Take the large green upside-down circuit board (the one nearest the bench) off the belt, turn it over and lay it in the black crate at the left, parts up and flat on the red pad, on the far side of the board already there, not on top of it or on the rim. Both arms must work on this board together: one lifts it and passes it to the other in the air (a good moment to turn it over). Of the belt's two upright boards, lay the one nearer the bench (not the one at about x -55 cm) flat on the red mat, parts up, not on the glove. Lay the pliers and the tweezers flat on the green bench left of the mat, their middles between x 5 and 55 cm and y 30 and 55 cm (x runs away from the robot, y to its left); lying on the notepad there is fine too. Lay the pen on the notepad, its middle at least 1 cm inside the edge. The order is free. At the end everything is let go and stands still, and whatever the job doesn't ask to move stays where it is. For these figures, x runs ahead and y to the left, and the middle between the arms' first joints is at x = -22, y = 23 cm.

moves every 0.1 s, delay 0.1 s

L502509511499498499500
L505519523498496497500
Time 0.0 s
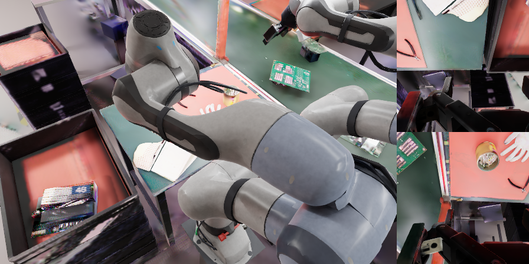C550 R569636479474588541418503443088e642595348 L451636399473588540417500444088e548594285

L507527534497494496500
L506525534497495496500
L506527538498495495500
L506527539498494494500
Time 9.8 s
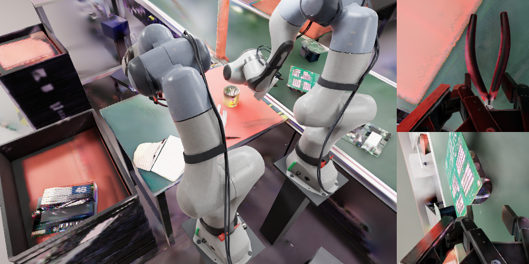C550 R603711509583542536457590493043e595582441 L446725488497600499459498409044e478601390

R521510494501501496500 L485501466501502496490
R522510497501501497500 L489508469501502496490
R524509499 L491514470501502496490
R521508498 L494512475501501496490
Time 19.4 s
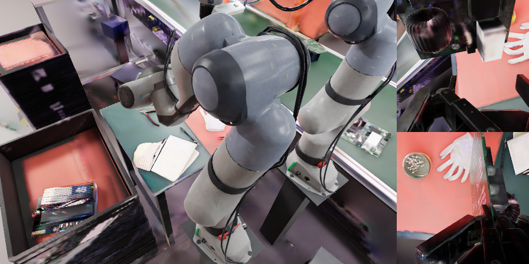C550 R505647482493599486429485431003e595570407 L482674455541552575529571435076e520569338

R482476501496498509497 L506489496503498497500
R483476500496499508497 L505489497503498498500
R483476500496499508497 L505490497503498498500
R483476500496499508497 L506490498503498498500
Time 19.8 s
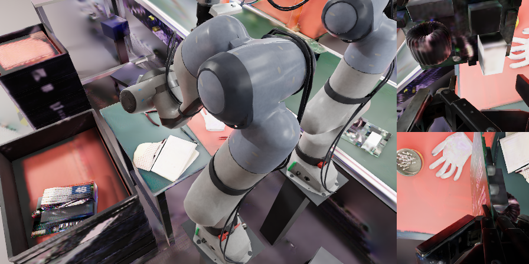C550 R502647481491598483430481431003e594570409 L483673454541549577532571437076e522569336

R485476501496499508497 L505491498503498498500
R488476501497499508497 L504492499502498499500
R491476502498499507497 L502492499
R492476502498500506497 L502493500
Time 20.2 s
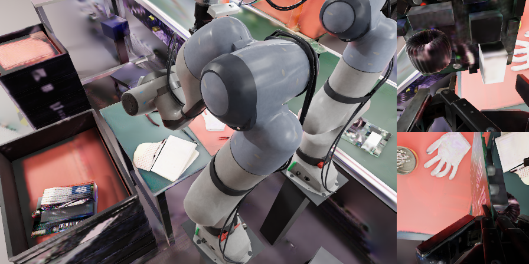C550 R500647481489598482431479430003e593570410 L484672453541548578533572439076e523569335

R493476502498500506497 L501493500
R493476502498500506497 L501493500
R494479502499500506497 L501495500
R496485502500500504497 L501496500
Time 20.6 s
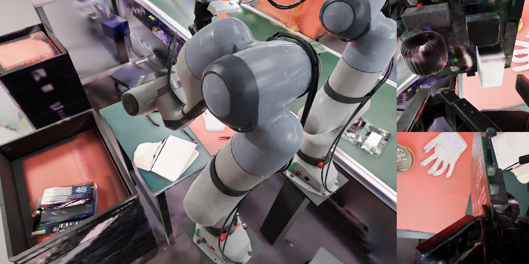C550 R498643481485597480432476431003e593570410 L484671453541547579533572440076e524569334

R499493500
R501499498
R502502498
R502502498
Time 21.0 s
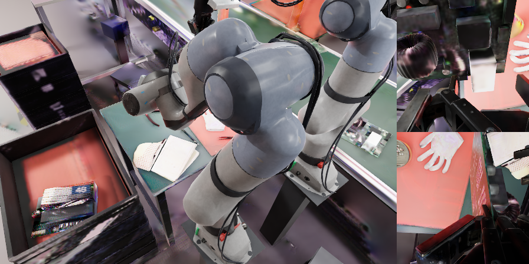C550 R498640482484597480433474431003e594570410 L484670453540546579533573440076e524569333

R502502498
R502502498
R502502499
R501501499
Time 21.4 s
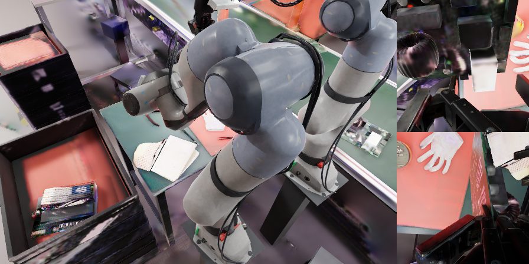C550 R498641481484597480433474431003e594570410 L484670453540546579534572440076e524569333

hold
hold
hold
hold
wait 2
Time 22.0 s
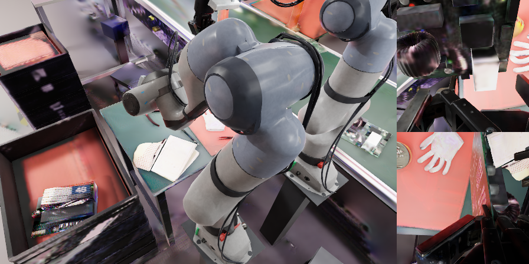C550 R498641481484597480433475431003e594570410 L484670453540547579534572440076e524569333

hold
hold
hold
hold
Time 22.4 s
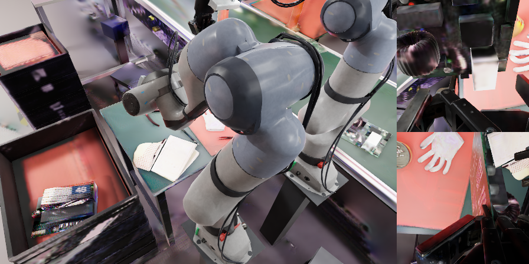C550 R498641481484597481433475431003e594570409 L484670453540547579534572440076e524569333

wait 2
L509507510500500496500
L517514520499500492500
L521518525499500490500
L519522529498500492500
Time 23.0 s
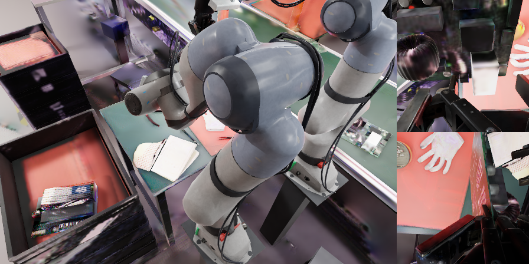C550 R498641481484597481433475431003e594570409 L488671455542545579537570440076e523569335

L514521529499500495500
L509518528500500497500
L507515525
L504513521
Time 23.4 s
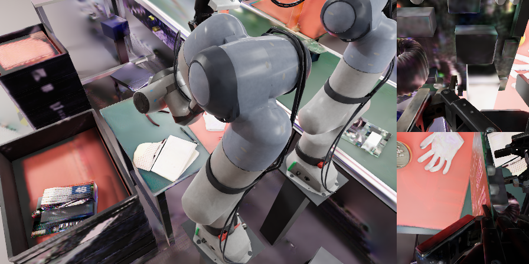C550 R498641481484597481433475431003e594570409 L493676462544545578541567438076e518569340

L503511518
L502510516
L502510515
L502510514
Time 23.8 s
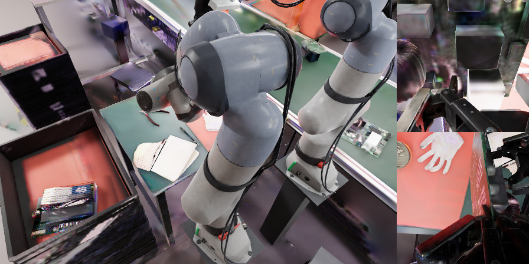C550 R498641481484597481433475431003e594570409 L495678465544545578541567438076e515569343

L501509513
L501509512
L500508510
L499507509
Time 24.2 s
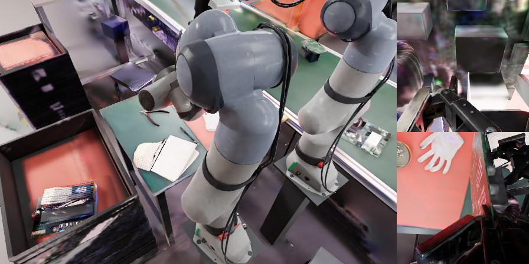C550 R498641481484597481433475431003e594570409 L496679467544545578541567438076e514569344

L498506507
L498505507
L498505506
L498505506
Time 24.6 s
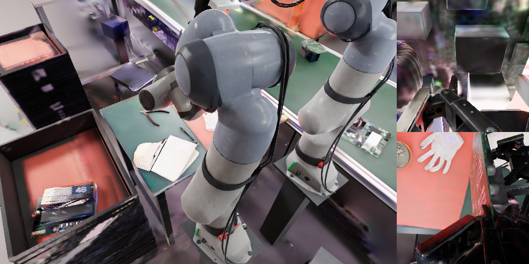C550 R498641481484597481433475431003e594570409 L496679467544545578541567438076e513569345

L498505505
L499504504
L499502503
hold
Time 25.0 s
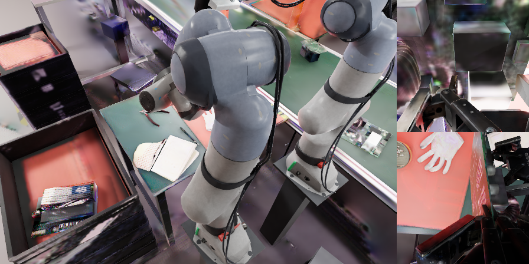C550 R498641481484597481433475431003e594570409 L496680469544544578540568439076e511569346

hold
L499499499
L499499498
L499499498
L500499498
L500499498
L500499498
L500499498
L500499498
L501499498
L501499498
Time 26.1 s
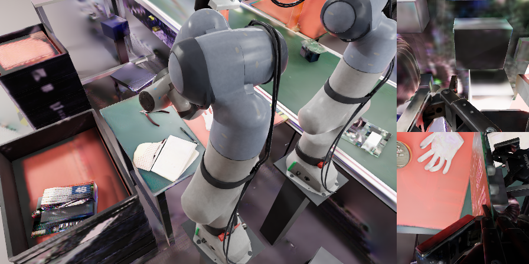C550 R498641481484597481433475431003e594570409 L495680469544544578541568439076e510569347

L501499498500500500460
L501499498500500500460
L501499498500500500460
L501499498500500500460
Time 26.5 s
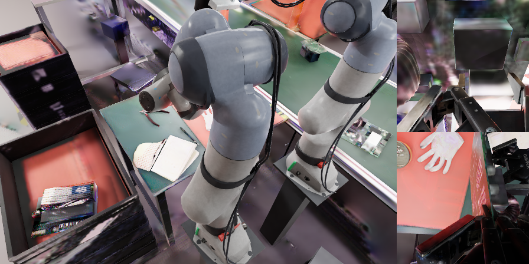C550 R498641481484597481433475431003e594570409 L495680469544544578541568439043e510569347

L501499498500500500460
L501499498500500500460
L501499498500500500460
L501499498
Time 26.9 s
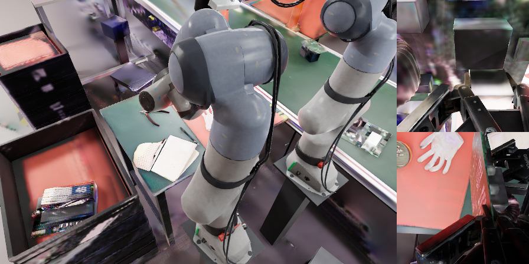C550 R498641481484597481433475430003e594570409 L495680469544544578541568439044e510569347

L501499499
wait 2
R501500501499500500527
R501500501499500500527
R501500501499500500527
R504507499499500498514 L500493504
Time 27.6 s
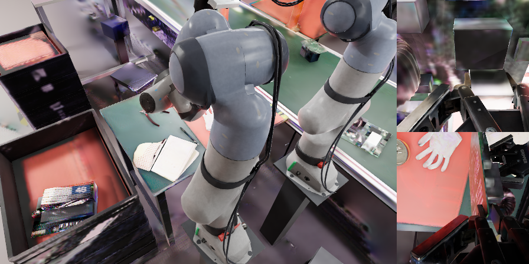C550 R497637482481596482433473431028e594570410 L496684466544546577541566437044e511569347

R506515495498499497500 L497485511503500500490
R506516495498499497500 L495482513504500500490
R505514496499499497500 L496484511503500500490
R503510498 L497488508
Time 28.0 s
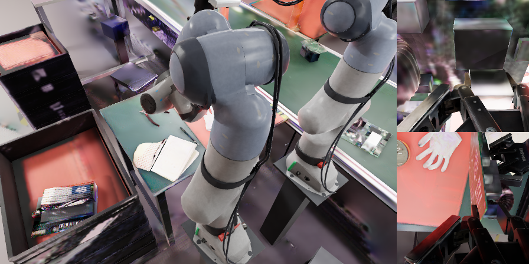C550 R498640481483596480432473431030e594570410 L496682468544545578540568438044e511569347

R501505500 L499494504
hold
L501501498
L500502498
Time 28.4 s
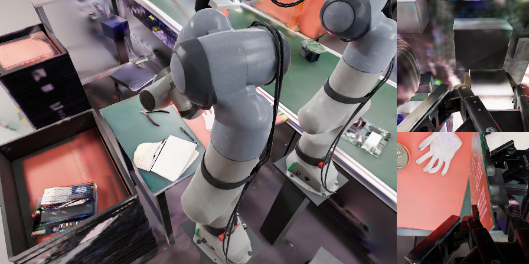C550 R498641481483596479432473431030e594570410 L495680469544544578540569439044e511569347

R502485505 L500502498
R505470508502500500500 L501502498
R507457511 L501502498
R507463510 L502503498
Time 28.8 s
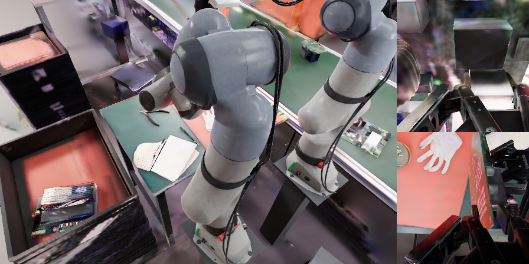C550 R498636482483596480433474430030e594570410 L495679469544544579541568439044e511569346

R514473504503497500500 L502503498
R520484498504493500500 L501502498
R523504490505490499505 L487503495499504505490
R525519483505489498505 L472505492498506509490
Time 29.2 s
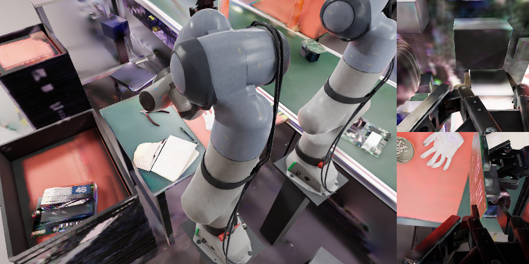C550 R500630483483597481438475426030e595570409 L495680468544545578540568438044e511569346

R526531478505490498505 L458505490497508513490
R521528482505493499500 L461502495498506510490
R520530482506493499500 L458501497498506511490
R520531481507492499500 L457503498498507511490
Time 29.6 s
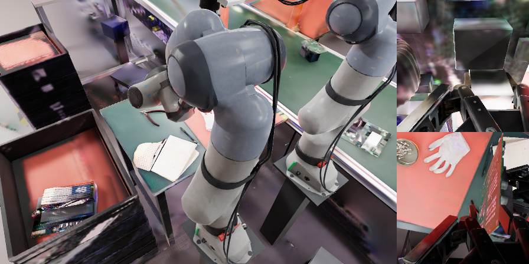C550 R504639478487597481445477420035e597569405 L485682463544553573527569433044e509569346

R521535479507490499500 L453505497497508512490
R519528483506492500500 L460505500498506509490
R519529482506492500506 L458507501498506509490
R520530482507492500506 L456508500498507511490
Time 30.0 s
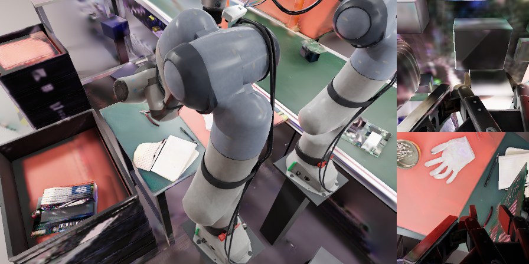C550 R508649473490598482454480414036e599569400 L474682460543560568514570429044e507569346

R521534480507491500506 L451509499497508513490
R518527483507493500500 L458507502499506510490
R519528482507492500500 L455508502499506511490
R520529482507491500500 L452509501499507512490
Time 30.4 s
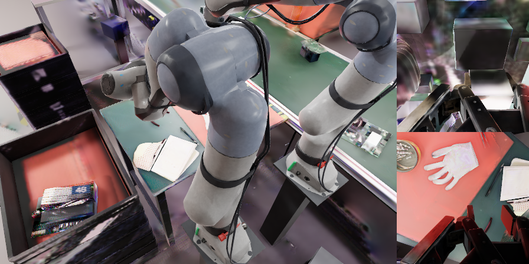C550 R511659468492598484462482409041e601568397 L463683457540567562501568426044e503570347

R521533480507490499500 L447511499498509515490
R518526484506493499500 L455509502499507512490
R518528483507492499506 L453510502499507512490
R518529483507491500506 L451510501499508513490
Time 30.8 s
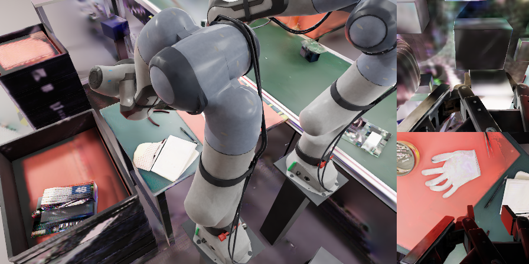C550 R514669463494599486470485406042e602568394 L452685453537574557488564424044e500570348

R520533481507490500505 L446511500498510515490
R519525485507492500500 L454510502499508512490
R519526484507492500500 L452510503500508512490
R519527484507491500500 L451511502499508513490
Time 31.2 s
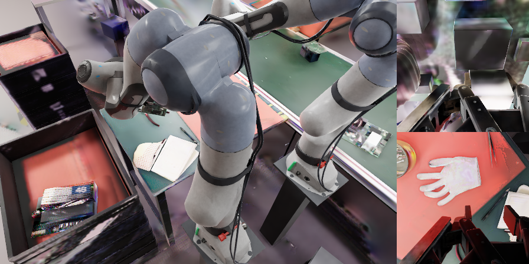C550 R517680458496599489480488403047e603568392 L441686450532580551475559424044e496571349

R520532482507490500500 L446512500499509515490
R518525485506492500500 L455511503499507512490
R519526485507492500506 L453511503499508512490
R519527485507491500506 L451511502499509513490
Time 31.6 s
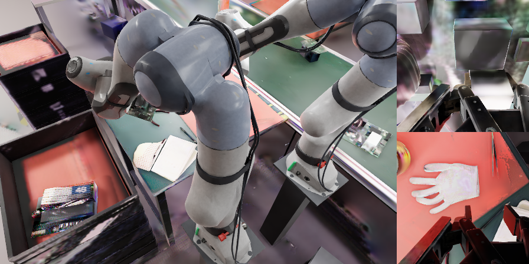C550 R520690453498600491489491401047e603568391 L429687447526585546463553424044e492573351

R520531483507490500506 L446512501499510515490
R517524486506492500500 L454511503500508512490
R517526485506492500500 L452512502499508512490
R517528485506492500500 L451514502499509513490
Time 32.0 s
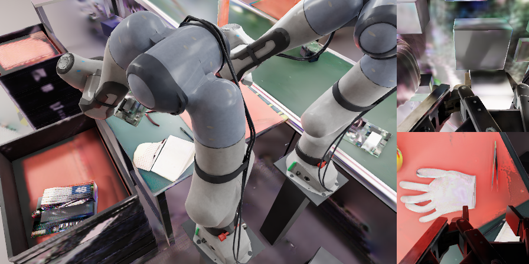C550 R524699448499600495499495400053e603568391 L418688444519589542451546426044e488574352

R517534483506491500500 L446514501498510515490
R515528487505493500500 L455513504499509512490
R514531486504496500500 L453515503499509513490
R513534486503498500500 L451516503499510514490
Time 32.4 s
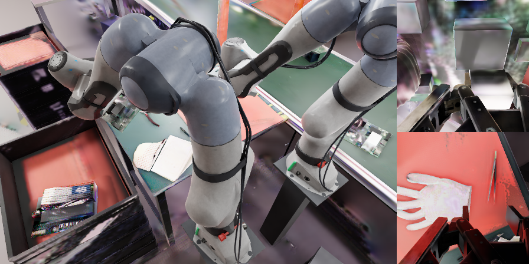C550 R528707443500600499507499400053e602568391 L406690441512592538440537429044e484576354

R513540483 L446517501498511515490
R510534486 L456516503499509512490
R508537488 L454517503499509512490
R506540490 L452518502499509513490
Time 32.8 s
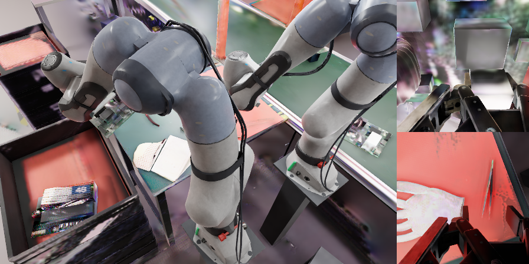C550 R531717440500600500510500400053e598569395 L395692438504594534431527433044e480578355

R505545490500503501500 L447520501498510515490
R505538492499503501500 L456518503499509512490
R504532495499504501500 L455520503499507510490
R502524499499504501500 L453521502500506508490
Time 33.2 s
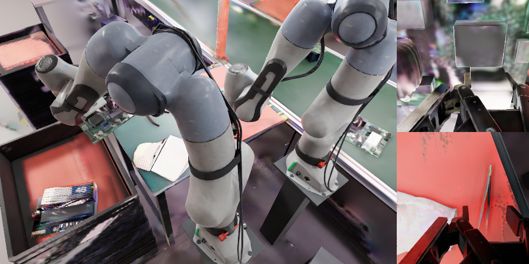C550 R532728437500600500511500401053e591570404 L383695435496595532425518437044e475581357

R500519501500504501500 L448522501500506508490
R500514502500504501500 L454521502500505507490
R499510503500504501500 L452523502500505507490
R499508503500504501500 L451525502500506507490
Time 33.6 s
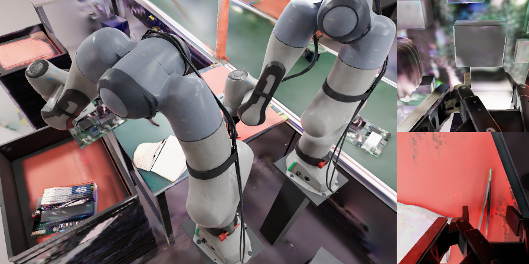C550 R533732436500600500510500401053e587572410 L372698432492595530422513439044e469585358

R499507503500504501500 L448527502500506507490
R499506502500503501500 L454525503500505506490
R498505501500503501500 L453527502500505506490
R498503500500503501500 L452528502500505506490
